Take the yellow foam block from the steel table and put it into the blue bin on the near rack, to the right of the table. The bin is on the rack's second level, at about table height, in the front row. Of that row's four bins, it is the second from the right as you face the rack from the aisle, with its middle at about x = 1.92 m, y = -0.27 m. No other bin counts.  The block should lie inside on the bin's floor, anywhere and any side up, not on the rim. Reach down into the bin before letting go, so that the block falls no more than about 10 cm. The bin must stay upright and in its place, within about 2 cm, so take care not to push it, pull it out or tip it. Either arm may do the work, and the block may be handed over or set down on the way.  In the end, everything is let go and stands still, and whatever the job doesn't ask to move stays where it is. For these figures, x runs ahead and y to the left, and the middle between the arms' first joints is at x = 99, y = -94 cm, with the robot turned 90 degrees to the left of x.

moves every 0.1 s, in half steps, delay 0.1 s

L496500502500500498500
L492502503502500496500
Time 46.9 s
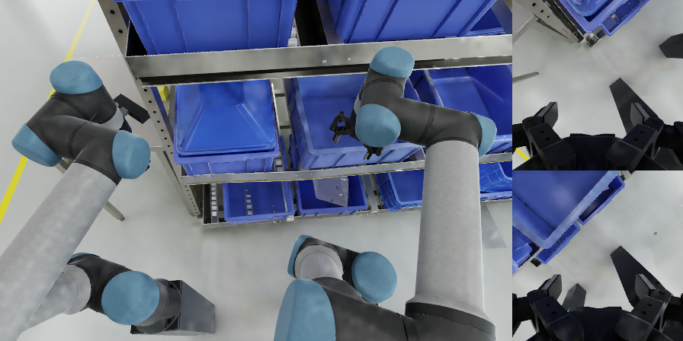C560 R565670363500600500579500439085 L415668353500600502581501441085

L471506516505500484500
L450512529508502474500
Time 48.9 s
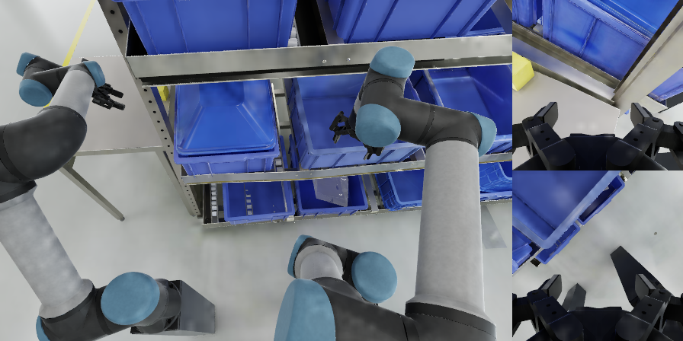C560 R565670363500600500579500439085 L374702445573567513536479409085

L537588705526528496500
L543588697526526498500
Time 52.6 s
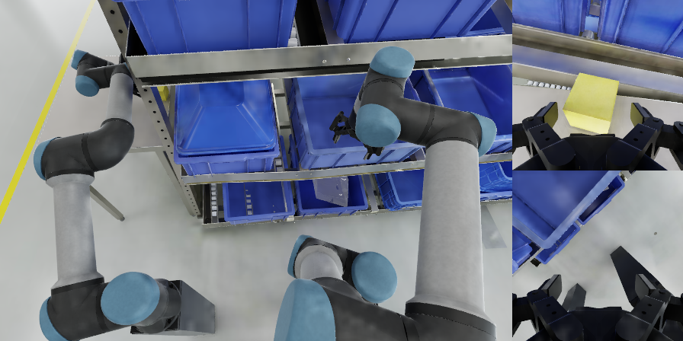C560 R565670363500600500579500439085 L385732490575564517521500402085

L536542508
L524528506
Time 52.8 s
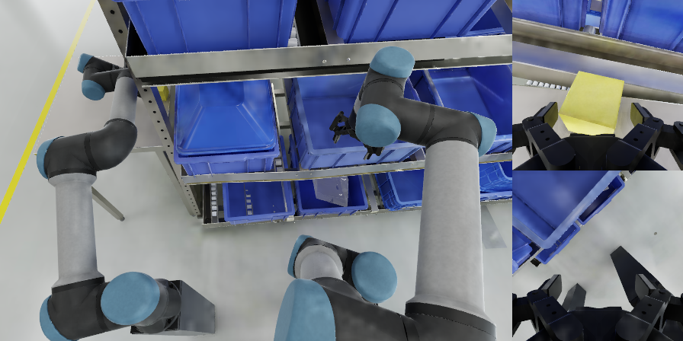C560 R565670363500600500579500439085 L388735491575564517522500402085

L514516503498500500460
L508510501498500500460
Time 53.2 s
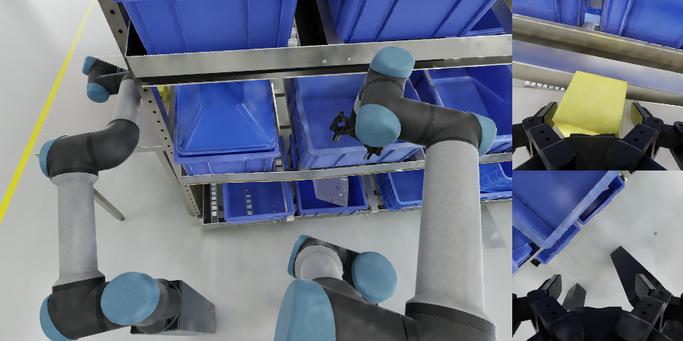C560 R565670363500600500579500439085 L389738491575564517522500402072

L502500500500500500460
L502500502500500500460
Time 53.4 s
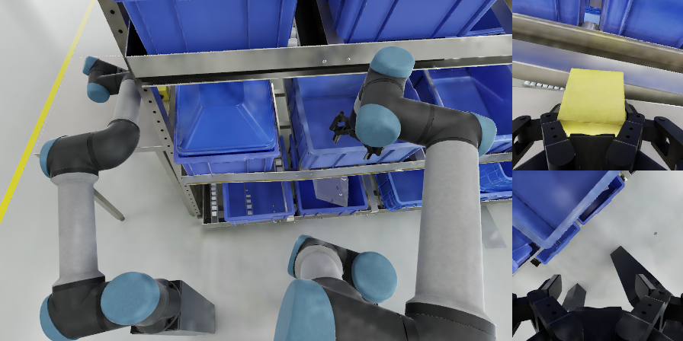C560 R565670363500600500579500439085 L389738491575564517522500402054

L500498502500500500460
L500498502500500500460
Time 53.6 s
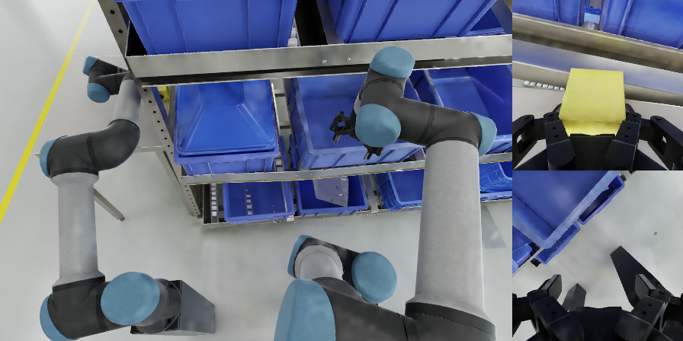C560 R565670363500600500579500439085 L389738491575564517522500402053

L500498500500500500460
L500494500
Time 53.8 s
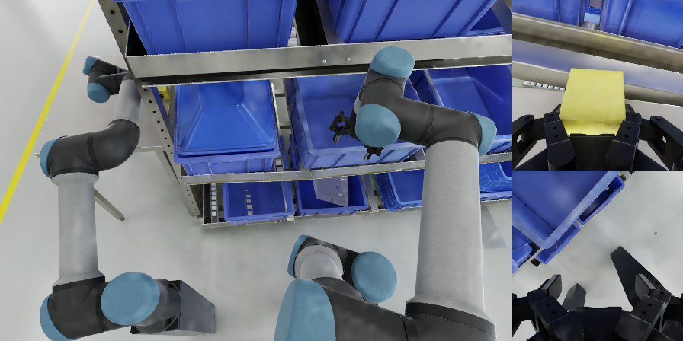C560 R565670363500600500579500439085 L389738491575564517522500402053

L498488498
L491464487
L483438477500498500490
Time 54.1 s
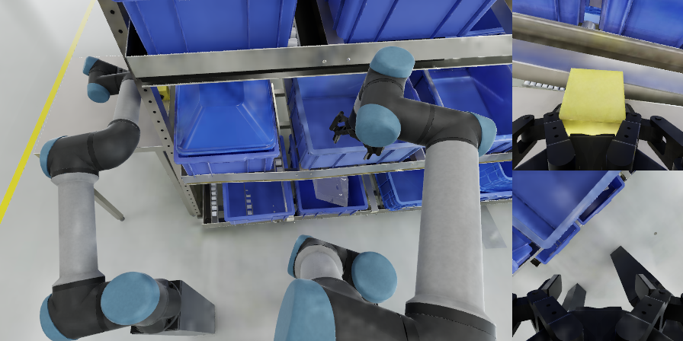C560 R565670363500600500579500439085 L389738491575564516522500402053

L459406445498496500490
L439382416496494500490
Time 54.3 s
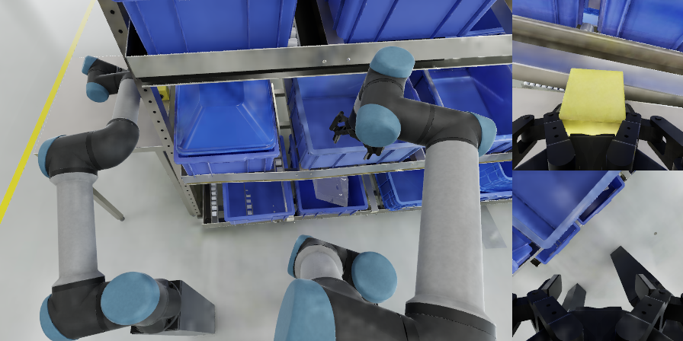C560 R565670363500600500579500439085 L389735489575564516522499402053

L422374379496490500490
L412372350496488500490
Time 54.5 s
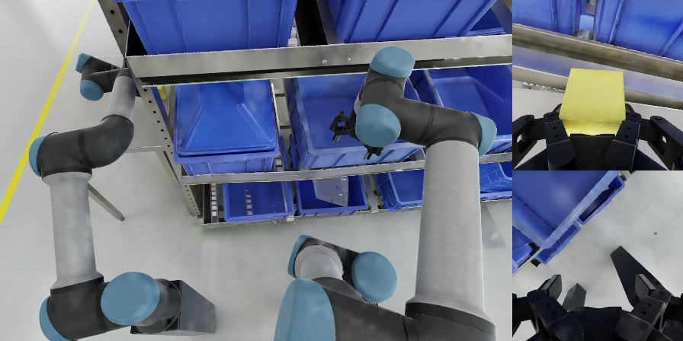C560 R565670363500600500579500439085 L385728484575564517523498403053

L413378326496486500490
L418382308496486500490
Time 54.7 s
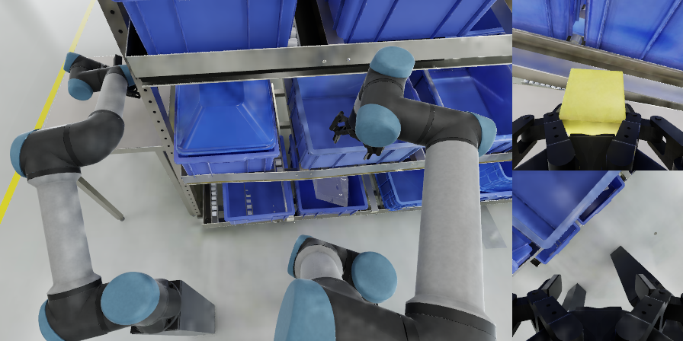C560 R565670363500600500579500439085 L380721475575564518526497403053

L433388297496486500490
L448390290496484500490
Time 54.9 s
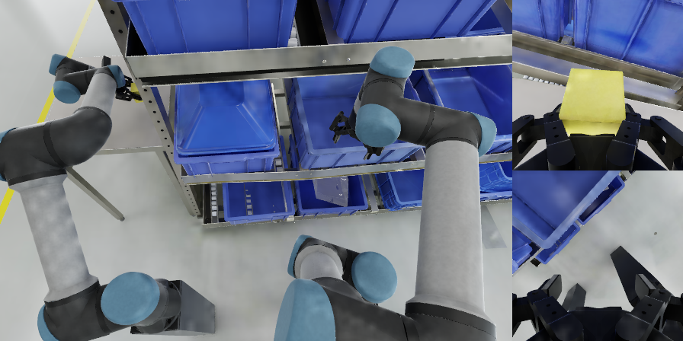C560 R565670363500600500579500439085 L375714463574564519528496404053

L466392285498484502490
L482392282500484502490
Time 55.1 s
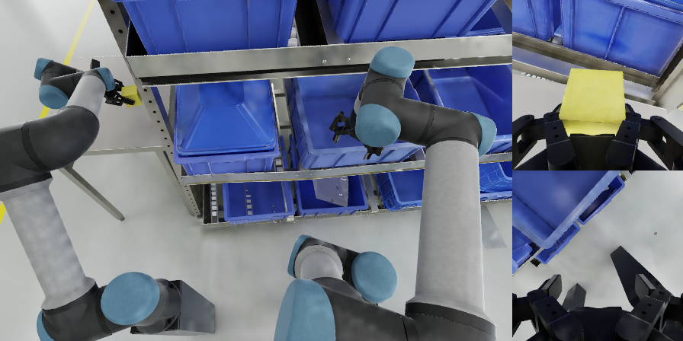C560 R565670363500600500579500439085 L372708451574564521531495405053

L500390284502484502490
L516386287502484502490
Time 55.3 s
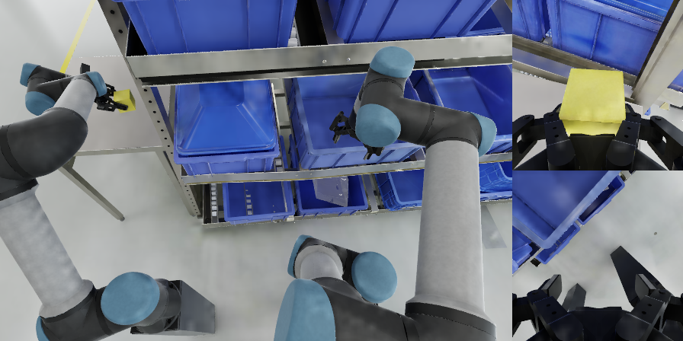C560 R565670363500600500579500439085 L371702438573565523534495406053

R498502498500498502500 L534380292504484502490
R496502496498496504500 L547376299506484504490
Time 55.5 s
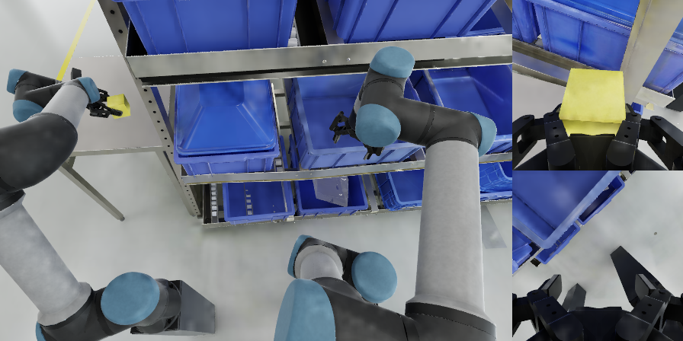C560 R565670363500600500579500439085 L373695425572565525537495407053

R485508487493490512500 L565372306508484505490
R473514478489482519500 L578370313510484505490
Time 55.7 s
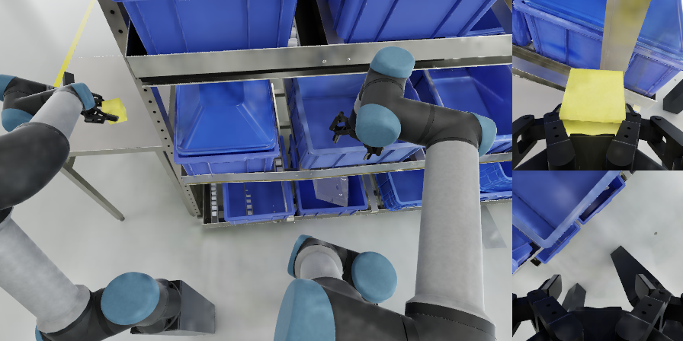C560 R564670363499600499580501440085 L376688413571565528540496408053

R458520465486472531500 L594370322512484505490
R445522456483464541500 L607372329512486503490
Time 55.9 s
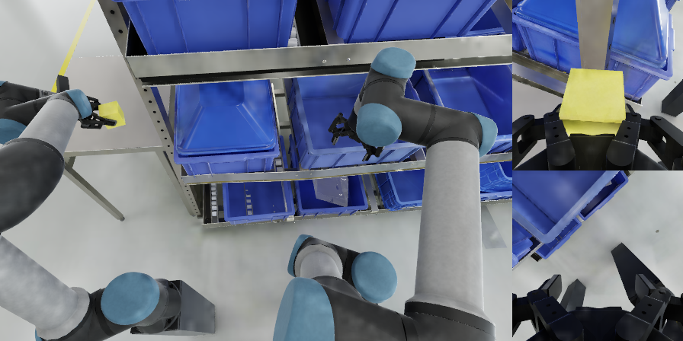C560 R562671361495600496582502443085 L381680402569565532543498410053

R433518452485460551500 L625376340514488501490
R427516447484458557500 L638380347516490501490
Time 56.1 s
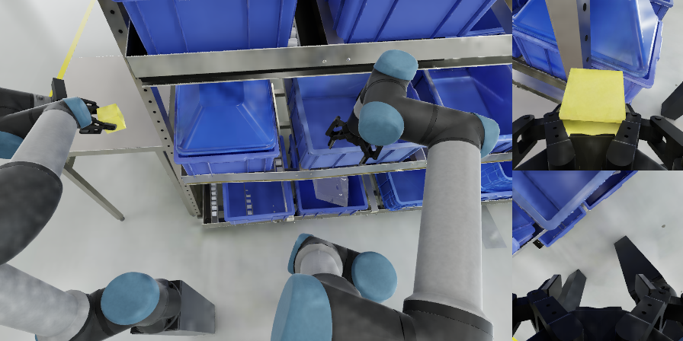C560 R559672358486599492586508450085 L388673392568564535546501411053

R421506449490460563500 L656388358518494497490
R419500451492460566500 L667396367518498495490
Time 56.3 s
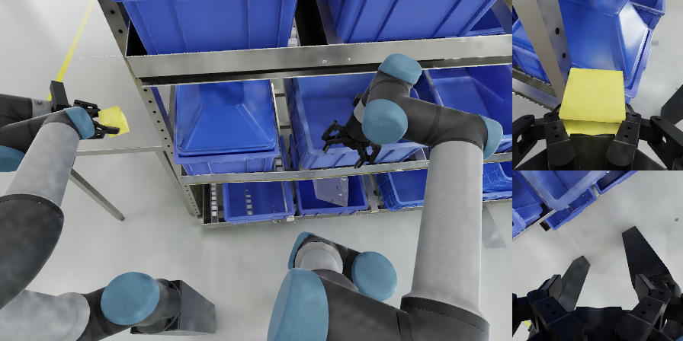C560 R554673355475596487589517457085 L396666383567563539547504412053

R417490458497464570500 L684410384519504491490
R416482462501468570500 L697422395517510489490
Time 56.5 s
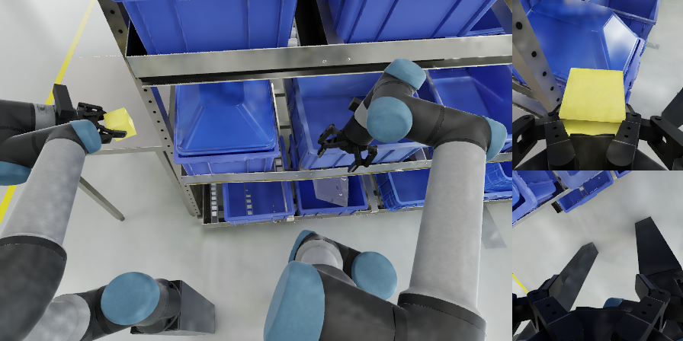C560 R550673352463591483589529464085 L407660376568561541548507412053

R418472471507472573500 L712440414513518485490
R419464477513476573500 L721456426511524483490
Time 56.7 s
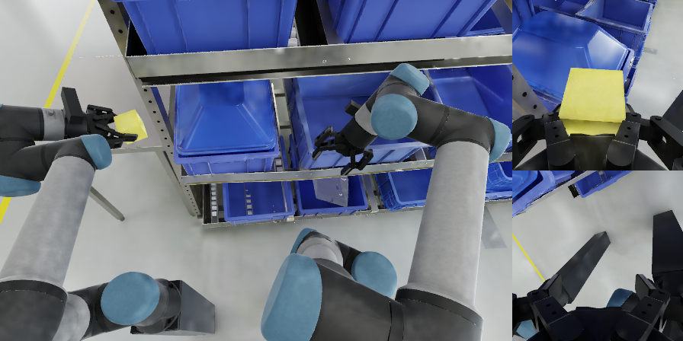C560 R544672350451585480586542471085 L419655370570558542546509411053

R425456487517482571500 L728472439505530480490
R428450493521486572500 L732484449503536480490
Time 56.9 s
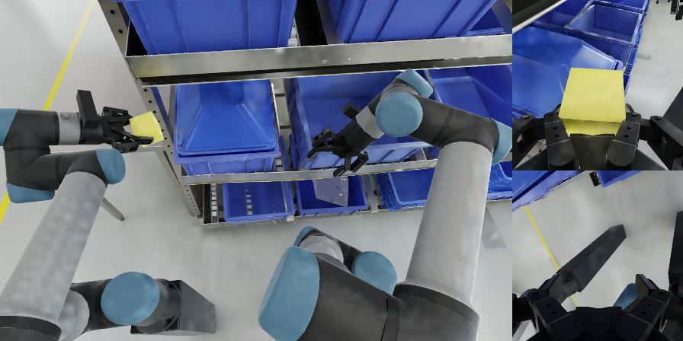C560 R540670348440577480580556476085 L433653366574555539541509409053

R434444504528492570500 L733494455499538480490
R437438512530496570500 L735502459497540480490
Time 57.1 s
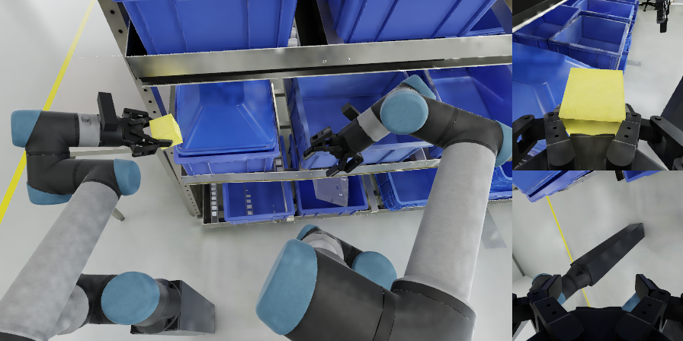C560 R535667348430569481571568481085 L447652364579551533534508406053

R444434522534504566500 L735508461495538480490
R452430529536508562500 L737514463493538482490
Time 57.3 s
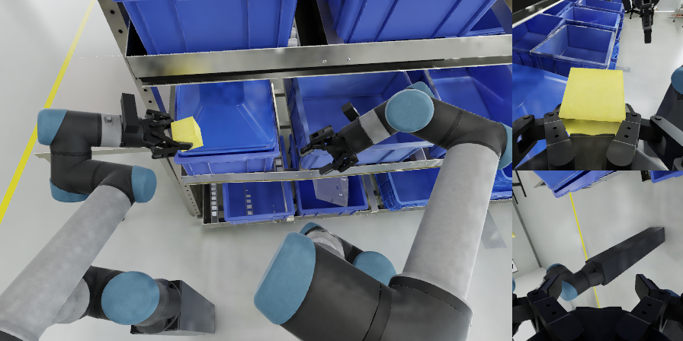C560 R531663348421559485561578486085 L461653362584548526526506404053

R464434534535512554500 L733518465493536482490
R472438536533514548500 L729522467493534482490
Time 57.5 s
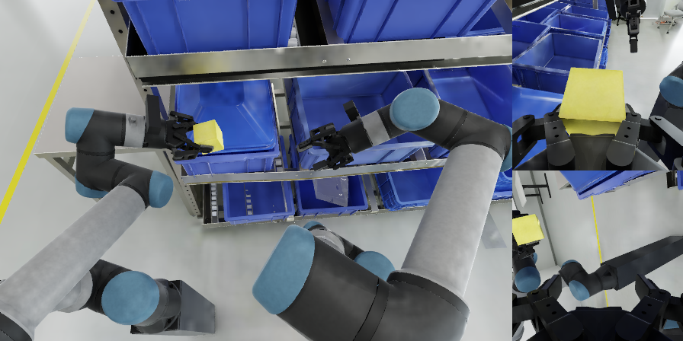C560 R528659350413549490550586492085 L475654360588545518519504402053

R482450533528514538500 L708524471495528484490
R488460527522512530500 L690526474497524484490
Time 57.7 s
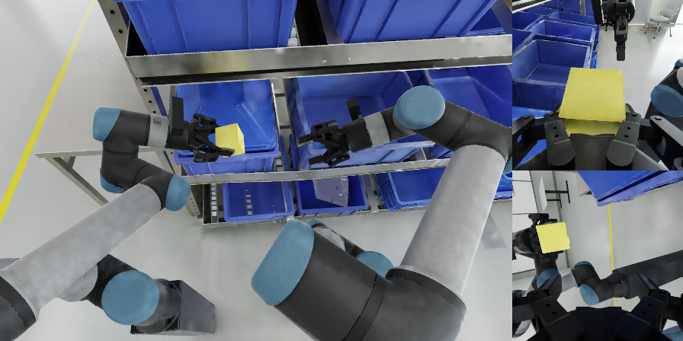C560 R527655352409541495541591496085 L489655358590542511512502401053

R493474520515510519500 L653520482497518488490
R497484514509506513500 L623516486499512490490
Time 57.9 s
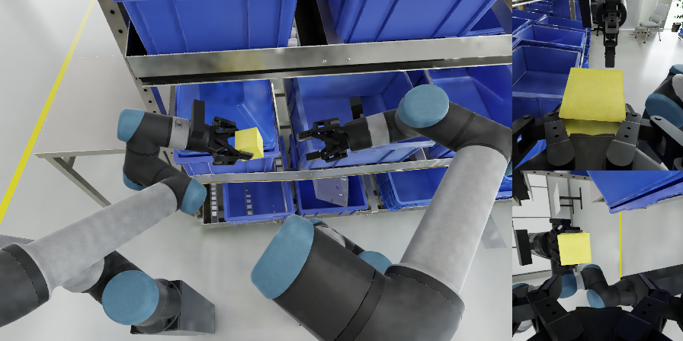C560 R526653354407536499536593499085 L500657356592539507507501400053

R497492510505504508500 L585510491499508492490
R500496506 L556504496500504494490
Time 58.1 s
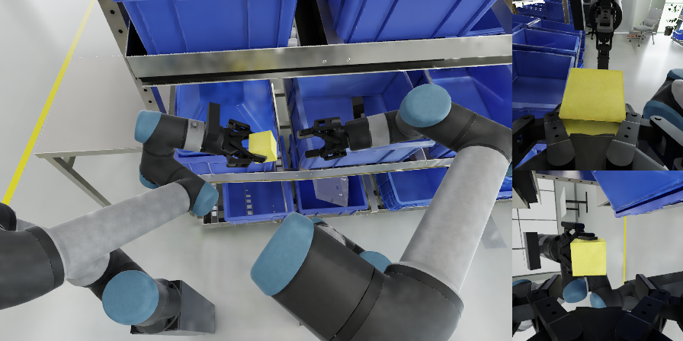C560 R526652354406534501534594501085 L506658355593537504504500400053

R500498504 L532500500
L518498501
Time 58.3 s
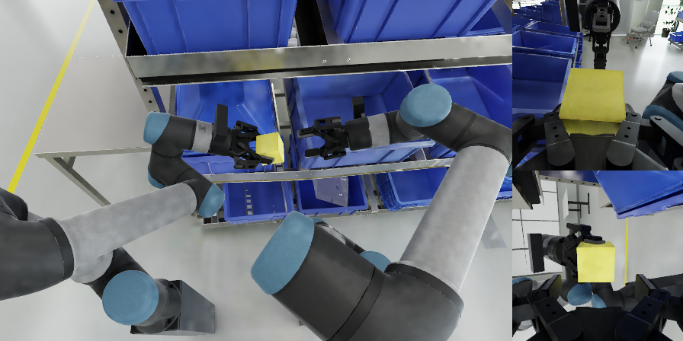C560 R526652355406533501533594501085 L509659355593536503503500400053

L508496503
L504496502
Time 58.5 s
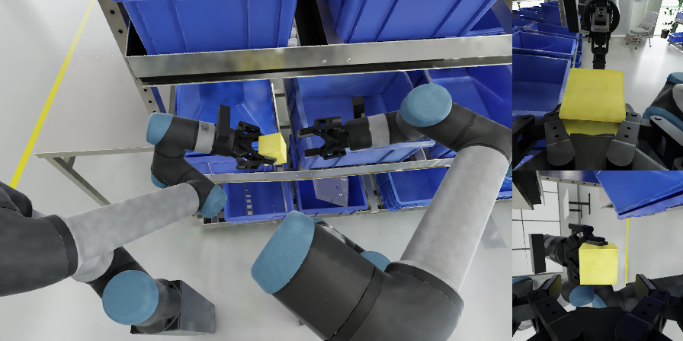C560 R526651355405533502533595501085 L510659355593536503503500400053

L502494502
L502494502
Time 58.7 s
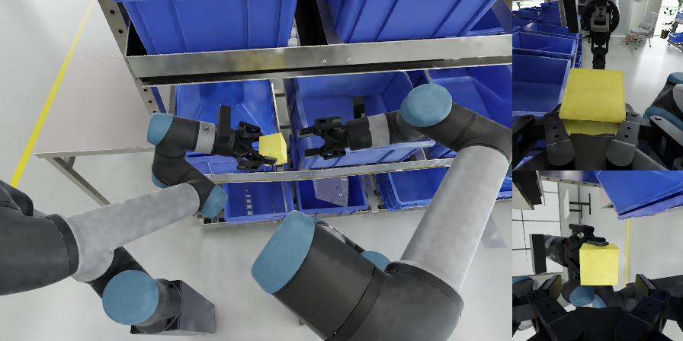C560 R526651355405532502532595501085 L510659355593536503503500400053

L502494502
L502494502
L502494502
L500494502
L500496502
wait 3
R490504501
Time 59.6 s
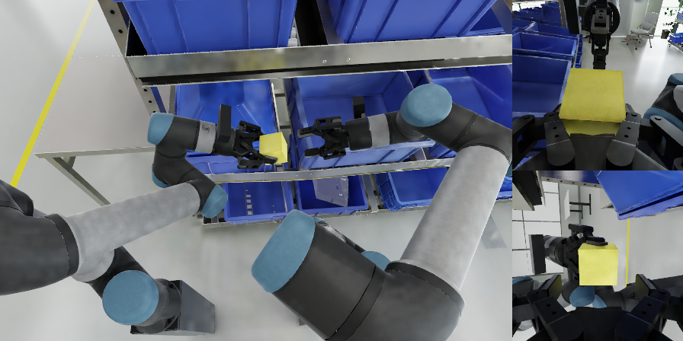C560 R526652355405532502532595501085 L511659355593536503504500400053

R480506501
R450516503
R424526505
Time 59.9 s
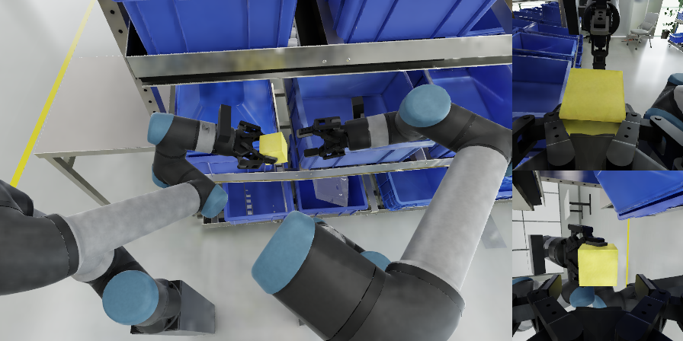C560 R525652355405532502532595501085 L511659355593536503504500400053

R408530504
R402532504
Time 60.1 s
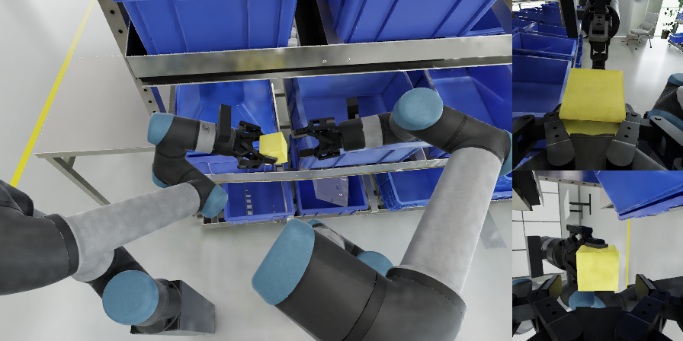C560 R520654356405532502532595501085 L511659355593536503504500400053

R414528500
R428522499
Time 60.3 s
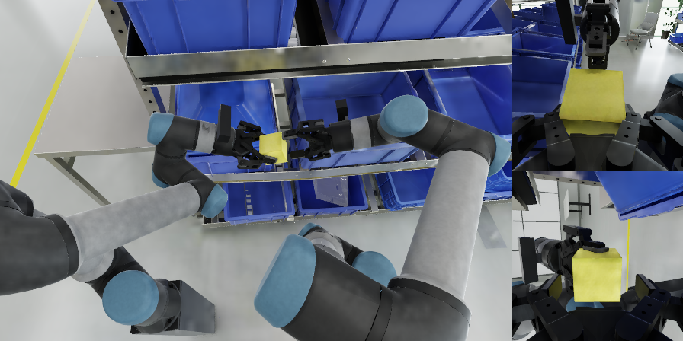C560 R514656356405532502532595501085 L511659355593536503504500400053

R448516499
R466510500
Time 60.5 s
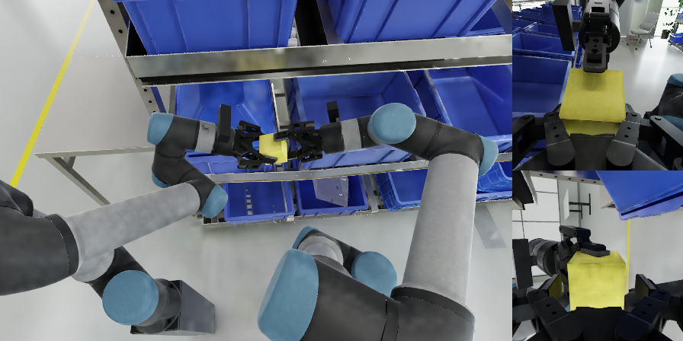C560 R510657356405532502532595501085 L510659355593536503504500400053

R480504499500500500460
R488502499500500500460
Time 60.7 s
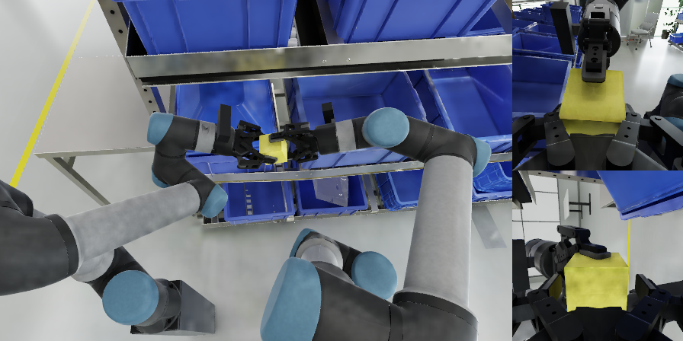C560 R508658356405532502532595501085 L510659355593536503504500400053

R492500499500500500460
R496500498
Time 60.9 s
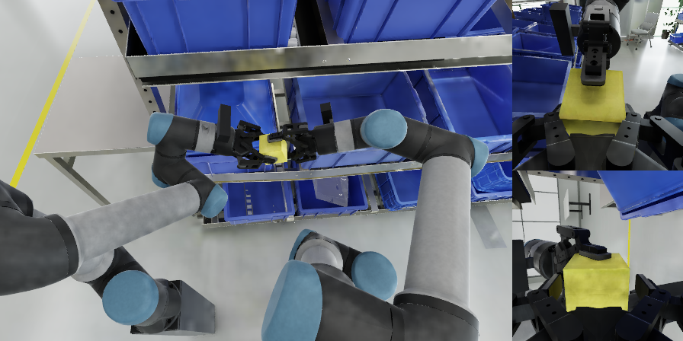C560 R508658356405532502532595500075 L510659355593536503504500400053

R496500498502500500460
R498500498502500500460
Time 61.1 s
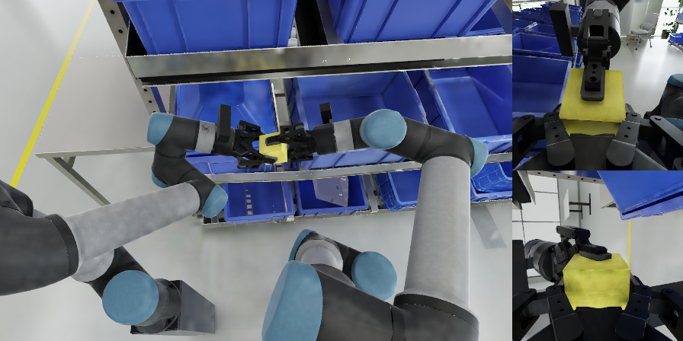C560 R508658356405532502532595500053 L510659355593536503504500400053

R502496498502500500460
R500496498502500500460
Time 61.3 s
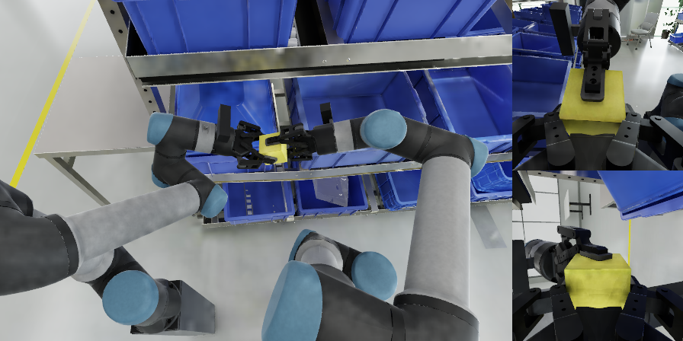C560 R508658356405532502532595501053 L510659355593536503504500400053

R502496498500500500460
R500498498500500500460
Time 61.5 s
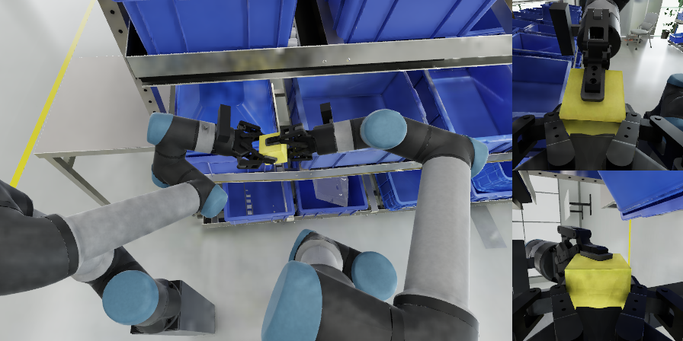C560 R508658356405532502532595501053 L510659355593536503503500400052

R500498500 L500498502500500500533
L500500502500500500533
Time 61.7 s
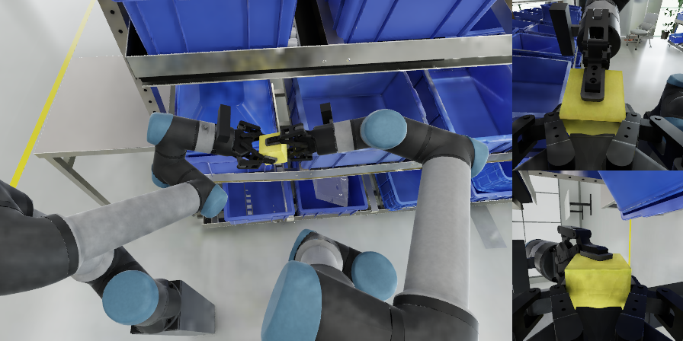C560 R508658356405532502532595500053 L510659355593536503503500400052

L500500502500500500533
L500500502500500500533
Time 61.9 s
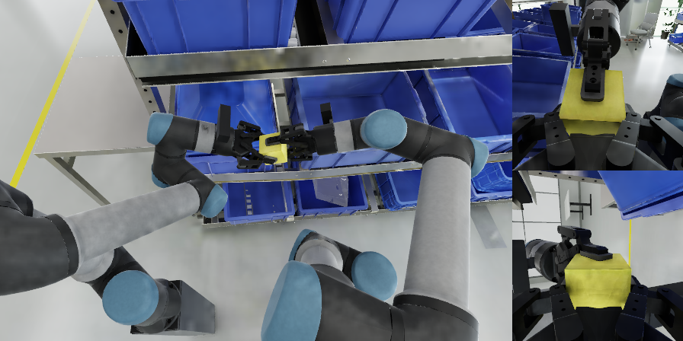C560 R508657356405532502532595500054 L510658355593536503503500400057

R508496501 L500500502500500500528
R516496501 L500500500500500500513
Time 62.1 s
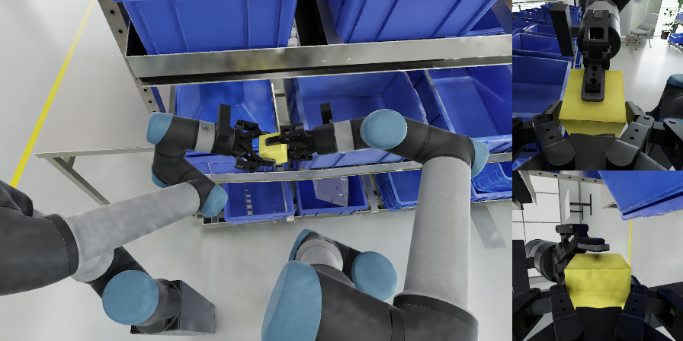C560 R508657356405532502532595500054 L510658355593535503503500400085

R551492511502500496490
R585488520504502494490
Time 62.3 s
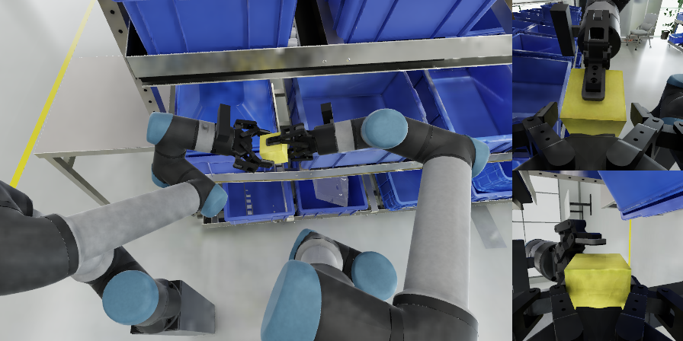C560 R509657356405532502532595500053 L510658355593535503503500400085

R632490537511504491490
R669492551515506487490
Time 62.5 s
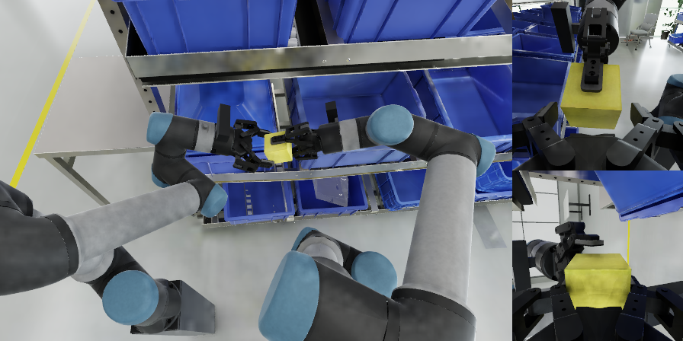C560 R514657357406533503533594501052 L510658355593535503503500400085

R696502565521508481490
R712510572523510479490
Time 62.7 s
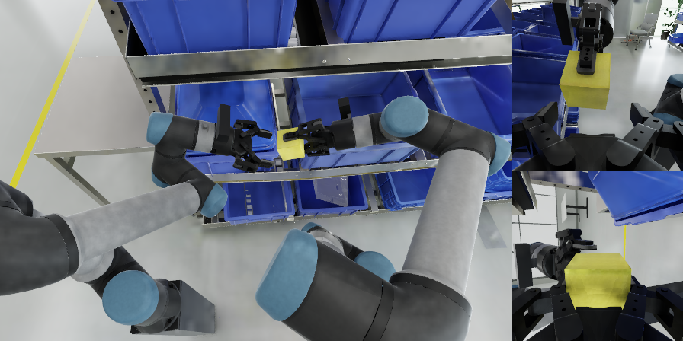C560 R525656361407536506536593504052 L510658355593535503503500400085

R719520576526512476490
R725528579528514474490
